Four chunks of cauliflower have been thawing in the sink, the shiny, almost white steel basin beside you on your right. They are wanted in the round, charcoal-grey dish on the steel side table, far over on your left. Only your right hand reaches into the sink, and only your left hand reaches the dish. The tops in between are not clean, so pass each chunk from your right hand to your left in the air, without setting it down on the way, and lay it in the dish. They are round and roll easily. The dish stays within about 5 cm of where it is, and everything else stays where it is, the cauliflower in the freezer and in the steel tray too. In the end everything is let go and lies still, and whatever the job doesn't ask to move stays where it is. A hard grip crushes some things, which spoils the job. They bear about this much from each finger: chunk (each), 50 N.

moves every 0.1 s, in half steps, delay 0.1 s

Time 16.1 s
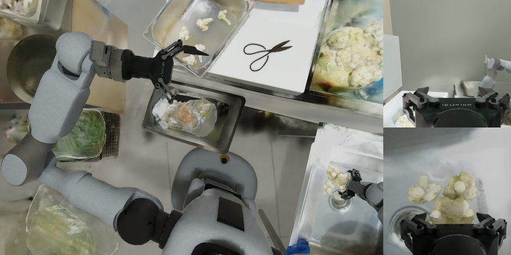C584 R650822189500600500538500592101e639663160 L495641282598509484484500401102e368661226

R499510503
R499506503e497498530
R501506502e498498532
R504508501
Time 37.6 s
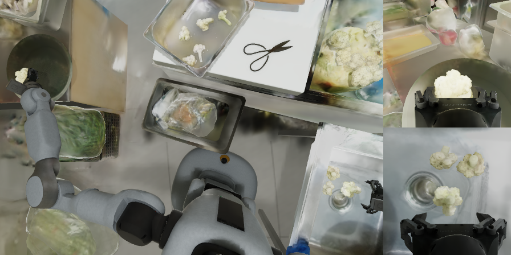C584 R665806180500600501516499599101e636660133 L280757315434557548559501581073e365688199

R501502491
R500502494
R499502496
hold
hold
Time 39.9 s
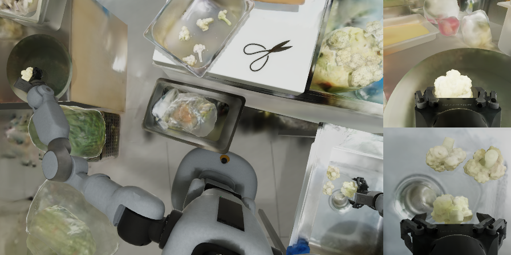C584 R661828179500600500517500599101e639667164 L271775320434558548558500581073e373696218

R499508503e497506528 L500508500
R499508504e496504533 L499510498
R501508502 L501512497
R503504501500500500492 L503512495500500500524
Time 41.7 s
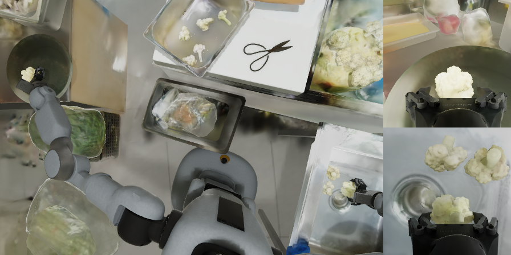C584 R661830179500600499517501599082e638668168 L271777320434557548559500581095e373697218

R502466499 L513482494
R499454496 L518470492
R500426500e505432456 L532452490
R497406503e501420432 L544444486
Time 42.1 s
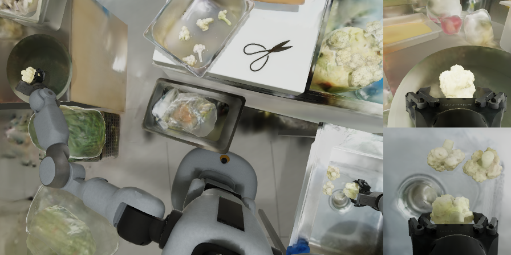C584 R662822179500600499517501599082e639661163 L273774316433558547557500582095e370694211

R498406507502500499490 L552444492501508502500
R494414508504500501490 L555448495501512502500
R496450506 L537472498500508500500
R496484506 L516490505
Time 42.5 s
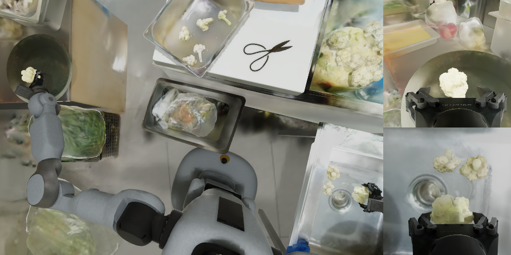C584 R662804179500600500517500599082e638648151 L281764312434557549560501580095e365687198

R495500497 L506496504
hold
hold
hold
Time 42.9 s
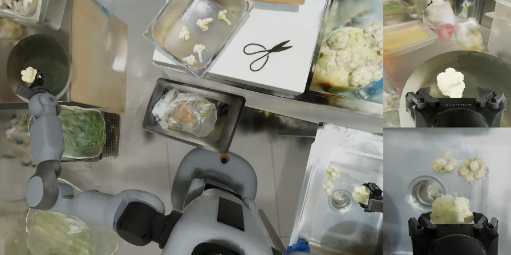C584 R661804179500600500517500599082e638646150 L283764313435557550561500579095e365687197

hold
hold
R492470507506494498490 L528482495503510501506
R483438514510490499490 L555466488503520503506
R467416529515488501490 L584454486503528503500
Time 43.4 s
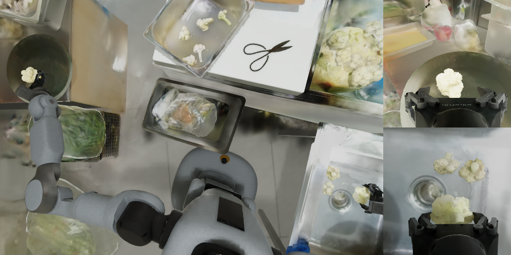C584 R660800179500600502514498599082e637642149 L286761311436556553565501576098e365686192

R460404534515486501490 L601442488506534504500
R451404537514486504490 L608436490508536504500
R445408539513484506490e463416502 L607440486507534502500
R442412542513484506490e462424493 L608438488507534502500
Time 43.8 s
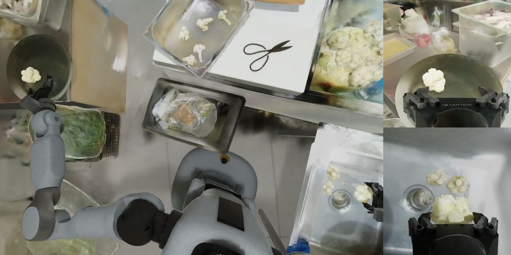C584 R652781187497599513504487599082e631624150 L304750308449552568580501560101e366682173

R443414546513484506490 L607438486505534503500
R439416547513484506490 L604438485505534503500
R441418546514484506490 L604438485507536502500
R437420546515484508490 L604440483507534502500
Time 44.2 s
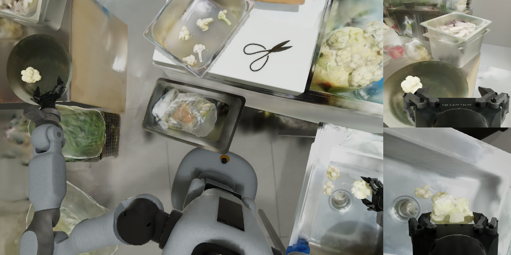C584 R639764196490597522494477597082e623610149 L325738304467548581593500538101e369676158

R438420548513484506490 L599440483507534502500
R436420550513484506490 L603438486507534502500
R435420553515484508490e462466466 L598438483507532502500e524488457
R435422553515484508490e464472461 L602438484506534500500e525496460
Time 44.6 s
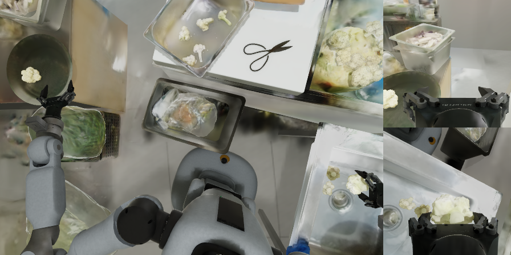C584 R626748205482594529484468593082e614600146 L345726301487544589599501514101e374670148

R433422553515484508490 L600440484508534499500
R433422553515484508490 L600438484508534499500
R433424553515484508490 L598440483506532500500
R431424554515484508490 L598438485506532500500e515512482
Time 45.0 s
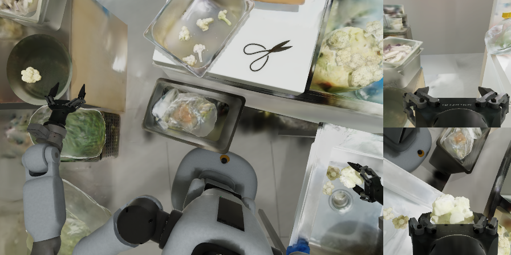C584 R612733215472589536476457587082e608595139 L366713297510539591599500489101e378668141

R431424554516484510490e483498461 L600440484506534498500e513522487
R431426554516484510490e491506459 L599436487510534497500
R429424554518486509490 L596438486508532499500
R427426553518486509490 L596442484506532498500
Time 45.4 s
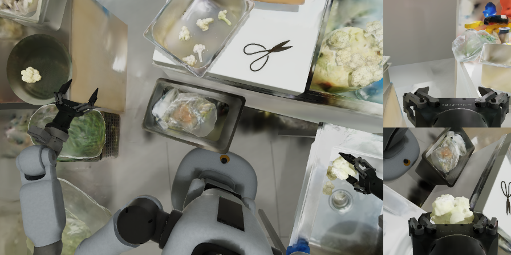C584 R598718226462583541470447579082e604595133 L387701294533535588594500465101e379669140

R426428551516484510490e505514475 L598440485505534496500e492516513
R426428551516484510490e517524474 L599440487505534496500e488524521
R425426554518484509490 L599436489510532497500
R424426552518484509490 L601438486507534496500
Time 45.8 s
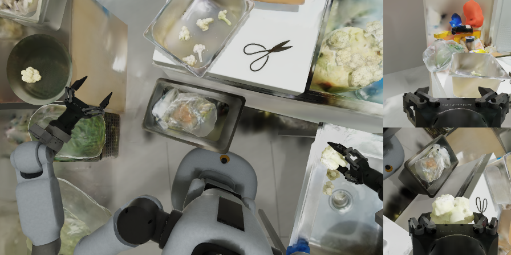C584 R583703236452575546467436569082e605597129 L407689291553531579583500444101e377670143

R424428552518484511490e533534491 L603438486507534496500
R426430549518486511490e548548491 L599440487505534496500
R424426552519486513490 L598442485504534494500
R424428552519486513490 L597440488504534494500
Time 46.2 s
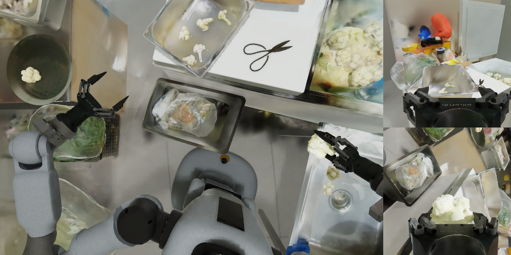C584 R568689246441565549465426557082e611602129 L428676288572526564566500425101e372670151

R426430551519486513490e550544524 L598440485504534494500
R424430550519486513490e557554528 L599438487504534494500
R422426551519486515490 L597440488504532494500
R421430549519488515490 L597440488504532494500
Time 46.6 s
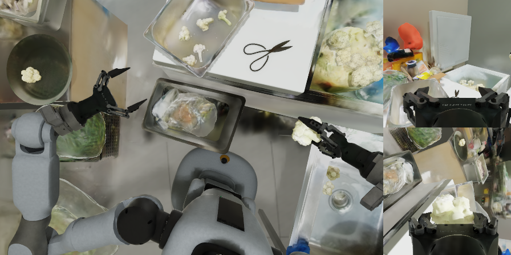C584 R552675256431552550467416543082e619609134 L449664285587521545546500411101e366669166

R423434548519488515490e527518557 L596438486503534495500
R422436544518486515490e529524562 L595438488502534493500
R421430547518488517490 L594438491504534492500
R421432547520488517490 L593440489502534493500
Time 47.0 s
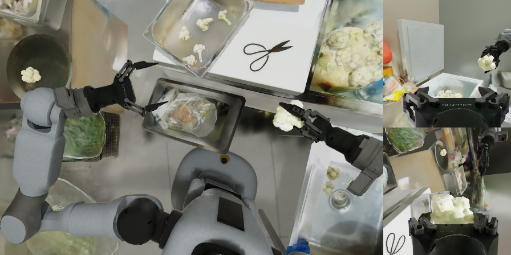C584 R536661265421537549474408528082e623611146 L469652283596516522523500403101e362667188

R420436545520488517490e506504578 L593438489502532493500
R433448539515490514490e509514568 L580452493502528493500
R446458528513492513490 L562466497501522496500
R459468524510494511490 L546476498499516496500
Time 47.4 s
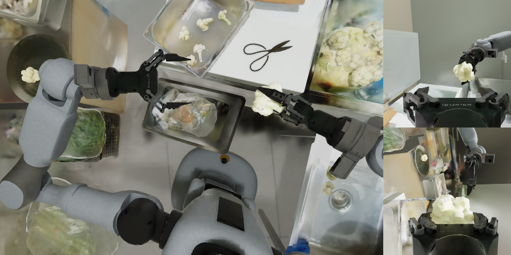C584 R521649273414522547483403514082e624611159 L488642280599512501501500400101e363664211

R466476519507496508490 L537480497499514496500
R479484513506498504490 L523486499501508497500
R482484510506498504490e508514518 L519492500501506497500
R485484511504498505490e509518520 L521496500499508498500
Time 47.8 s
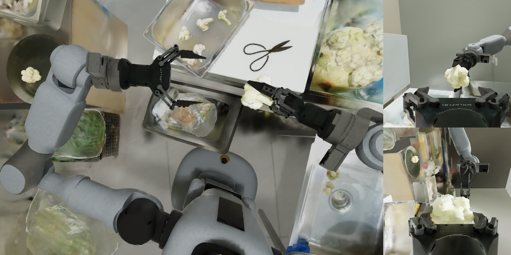C584 R515645276412515545487401509082e623611166 L494639280599510492492500400101e366662221

R486484509504498505490 L521500500499508498500
R489486510 L515500501499506498500
R490490507503500503490 L513500500
R492490507e506512511 L512500498497504499500
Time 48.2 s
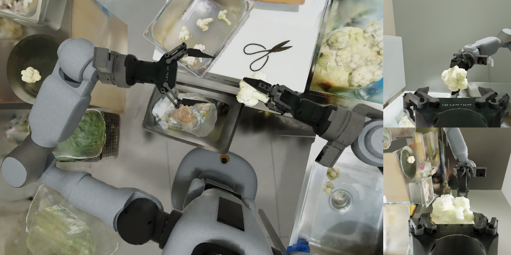C584 R512643278411512545490401507082e624613169 L498638280599509488488501401101e367661226

R491494505503498503490 L510502499
R493490504 L510502499500504500500
R494490506 L511500501
R493490504 L509500501499504498500
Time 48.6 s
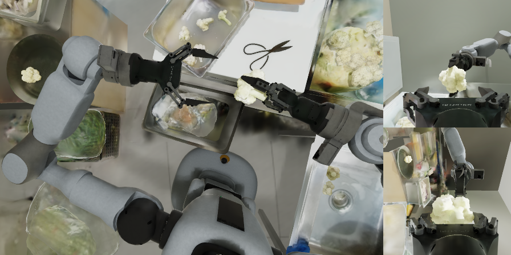C584 R511642279411510544491401505082e624614171 L500638279599509485485500401101e368661228

R497494503
R499494503e505510503
R499494503e505510503
R501494502
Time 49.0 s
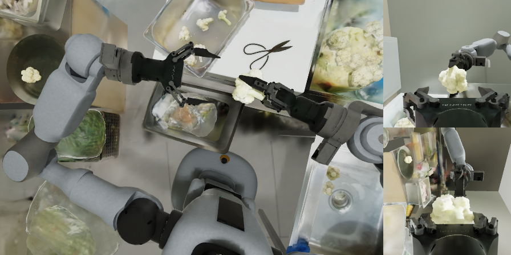C584 R510641279411511544491401505082e624614171 L501638279598509484484501401101e369661229

R501496502
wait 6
R486498502 L516502497508500499500
R470498505 L532502494515500499500
R463498503 L536504488510502499500
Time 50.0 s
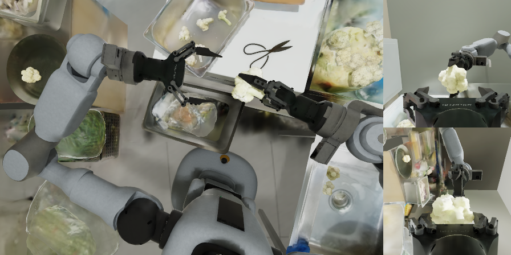C584 R509640280411510545492400505082e624615172 L503638280598508485484504401101e369660230

R466500500 L530502490
R473500500e497502518 L525504494
R479500499e499506517 L522504495
R483500499 L515502495
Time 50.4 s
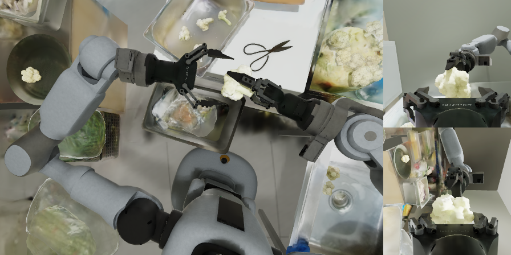C584 R503640281411510545491400505082e622613176 L509639278598508484484507402101e371660233

R483502499 L513502496
R485502499 L511502496
R489500499 L510502497
R489500499 L510500497
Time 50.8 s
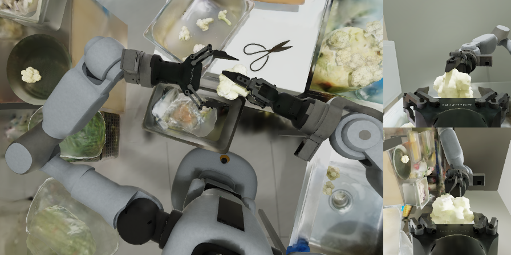C584 R501640281411510545491400505082e622613178 L512639278598508484484507402101e372660234

R489500499 L510500497
R489500499 L510502497
R491500499 L506502498500500500492
R495502497 L501500497500500500492
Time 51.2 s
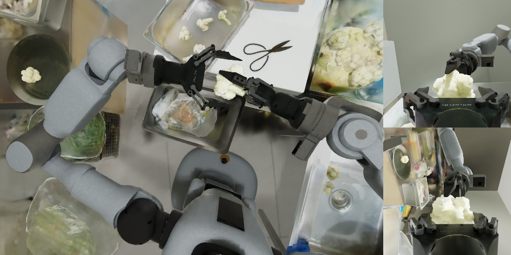C584 R499640281411510544491400505082e621612179 L513639277598508484484507402100e372659235

L500500500500500500484
L500500500501500502484
L500500500501500502484
L500498500502500499484
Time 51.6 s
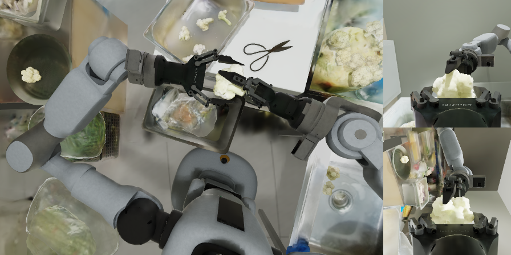C584 R499640281411510544491400505082e621612179 L513640278598509484484507402081e372659235

L501498496502500499484
L501498496500500500484
L501498496500500500492
L501498496500502500492
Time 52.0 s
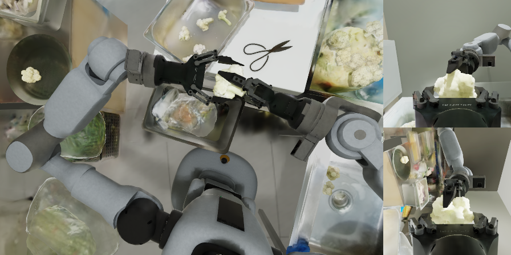C584 R499640281411510544491400505082e621612179 L513640278598509485484507402078e372659235

L501498497500502500492
L501498497
hold
hold
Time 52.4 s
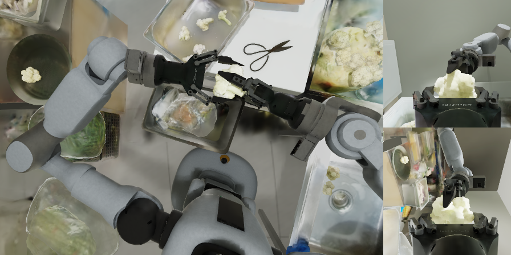C584 R499640281411510544491400505082e621612179 L513640278598509484484507402078e372659235

R500500500501500502521
R502500499501500502521
R511502494499500496516 L490500503500496500490
R520500491498502494505 L478500511500492500490
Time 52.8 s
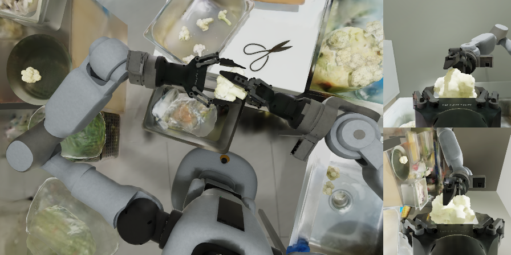C584 R499640281411510544491400505099e621613178 L514639276598509483483507402078e372660235

R541502483499504490500 L454506515501484502490
R557514473495506485500 L437512518499478504490
R565512473495506485500 L428516519499476504490
R540506481499504492500 L455512510501486504490
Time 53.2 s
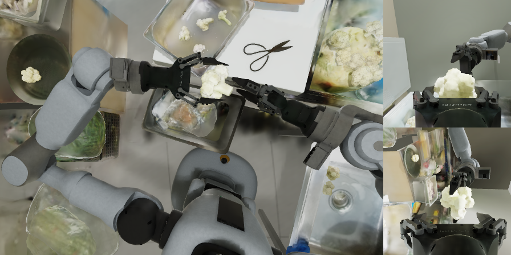C584 R508642277413520546482402508101e624613170 L504641279599511495494506400078e367661225

R534520487498504492500e518522471 L459524511501486504490
R538544481496504487500e520528470 L452538513499482504490
R546544481496504489500 L441548519499478504490
R531530486498504492500 L463536510499488503490
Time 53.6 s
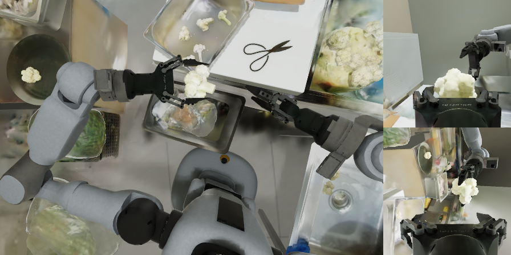C584 R516649273417528548474404511101e627616162 L494646281599513506505507400078e363664212

R531532486498504492500 L461534510497486503490
R538542481496504489500 L448542515497482503490
R546548479494504487500 L438548518497478503490
R529530484498502492500 L462534512499486503490
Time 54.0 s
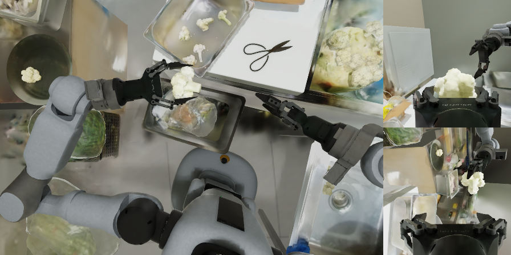C584 R524657270421536549467407515101e629620157 L484653283597515517516507402078e361665199

R532528483498504492500e514530472 L459530511499486503490
R543538478496504489500e516538465 L444536516497480505490
R546538474496504489500 L433542520497476505490
R530526482498504492500 L458530512497486503490
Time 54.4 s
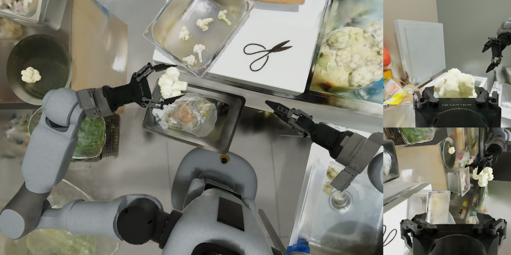C584 R532665266426544550460410518101e632625151 L474659285594517529528507404078e361666187

R532526481498504492500 L456530512497486503490
R543536476496504489500 L440534517497480503490e510516446
R548540472494504489500 L431538520497476503490e512518439
R531524479496502493500 L456524512499486503490
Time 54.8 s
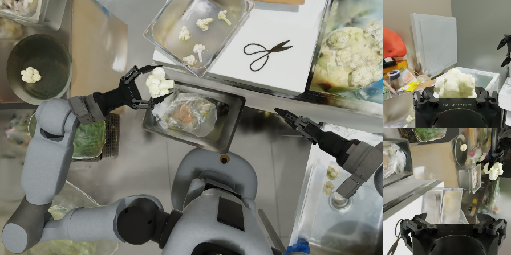C584 R540672262431551551453415522101e633631144 L464665287590520540539506408078e363668176

R532524481498504492500 L455526510497486503490
R541534476497504490500 L442532515497480503490
R545540471495504491500 L430540518497476503490
R531526479498504492500 L456528512496484501490
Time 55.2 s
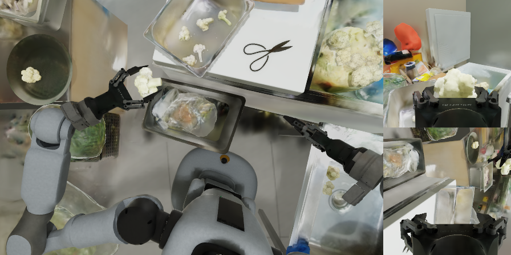C584 R548679257436558551448419527101e634637138 L454671290584522550550506414078e365669168

R529526480498504492500 L454528513496484501490
R540536474497504490500 L442534515497482503490
R546542473495504491500 L430540516495478504490e517512461
R527526481496502495500 L452528513496484501490e511514475
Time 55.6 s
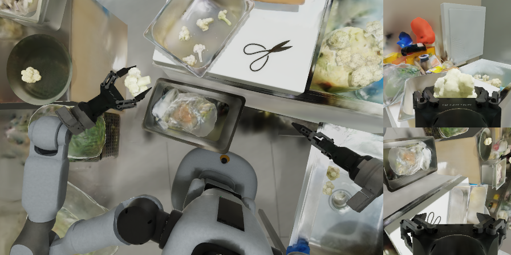C584 R556686252442564551443424531101e635646132 L444676292577525559560505420078e367669160

R527526481498502494500 L452526513498484501490
R538536475497504490500 L438534516497480503490
R541542472495504491500 L428538517495476504490
R525526481498502494500 L451526512496484501490
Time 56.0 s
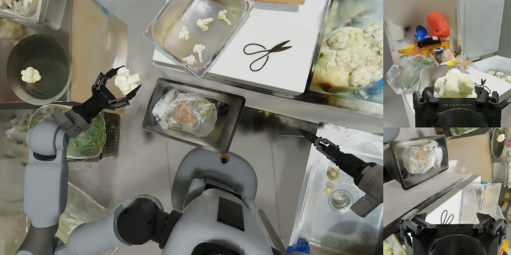C584 R564693247448569550439429535101e634655127 L433682295568527568569505428078e370671155

R527526481498502494500 L453528511496486501490
R538538473495504491500 L438536516497480503490
R542542474495504491500 L426542518495476504490
R526526483498502494500 L451528510496484501490
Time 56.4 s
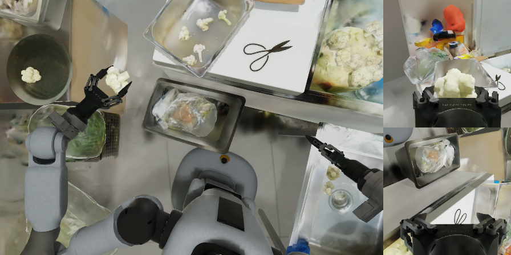C584 R572701242454574548435435538101e633666123 L423687298559529575577505437078e372671151

R525526481498504494500 L451528510496484501490
R536538474495504491500 L437536514494480502490
R541544472495504491500e481544473 L429542515494478502490
R526528483498502494500 L451530510496484501490e506512492
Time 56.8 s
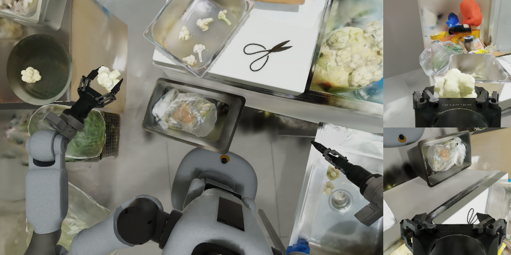C584 R579708237460579547432440542101e630675120 L412693300549532581585504447078e373672149

R525530479496502495500 L451528510496484501490e506514494
R538540473495504491500 L437532514496480501490
R541546472495506491500 L427540515494478502490
R525530481 L449528510496484501490
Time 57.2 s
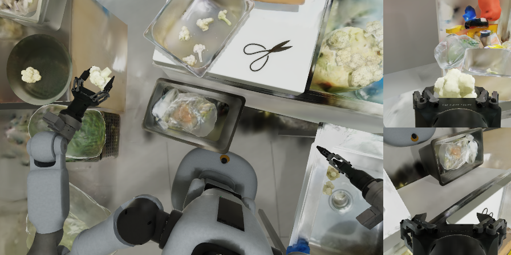C584 R586716233466583545429446546101e627681115 L402698303539534586590504457078e374673148

R525530481497502497500e484506476 L451528510496484501490
R536540476495504491500e479502469 L439534513496480499490
R543548469493506492500 L429540515494478500490
R525532479496502495500 L450528508496484501490
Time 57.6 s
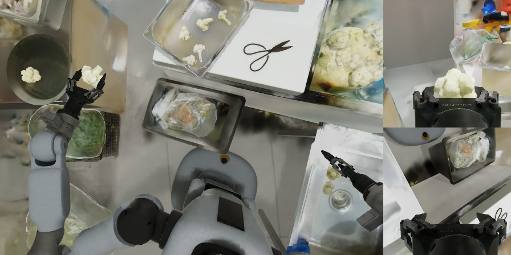C584 R593723228472586543427452549101e623683110 L391704306528537589595503469078e374674148

R527534479496502495500e494424462 L452528509496486501490
R538544473496502493500e494384456 L441534513496482499490
R545558462491502490500e490394463 L430540516496478499490
R533548466491502492500e491436480 L452528509496484501490
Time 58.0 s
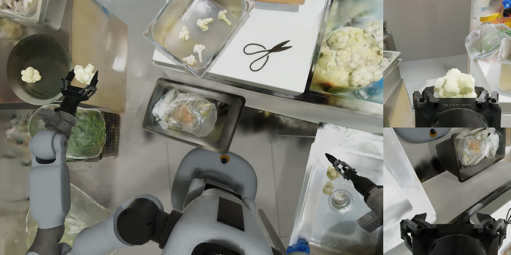C584 R600730225478587543426456551101e621672104 L381710308517539591598503481078e374676150

R528544470492502494500 L452528509496484499490
R536544474496504493500 L442534515496480499490e490496516
R540552468493506492500 L432540516494478500490e489496518
R526536477494504496500 L454530507496486501490
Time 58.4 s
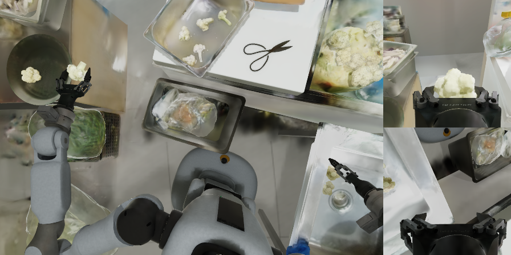C584 R607739219484591539425463555101e620664101 L370715311505541591600502493078e372677152

R525536479495504497500 L452530507496486499490
R536546474494504494500 L439536511496480499490
R540554468493506492500 L429538515496478499490
R524538477496504495500 L452528509496486499490
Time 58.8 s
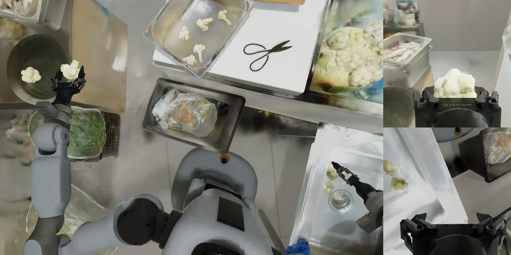C584 R614747215490593536424469558101e619664099 L360721314494543590600502505078e371678156

R524538477495504497500 L451528510496484499490e490496520
R534548476494504496500 L439536513496480499490e488498527
R539556471494504494500 L430542512494478500490
R522540478494504496500 L449528506496484501490
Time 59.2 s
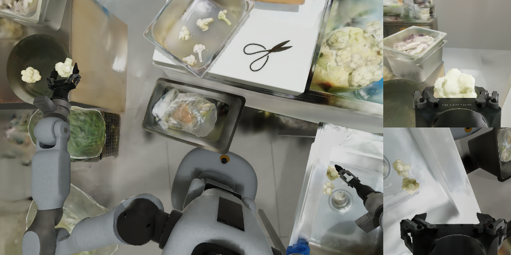C584 R621756210495594533424475560101e618663099 L350726317484546587598501518078e369679161

R521540481494504496500 L452528509496486501490
R531550479494502494500 L441536513496482499490
R535560472492504494500 L429538515495478497490
R523542480494504496500 L449528506496484499490
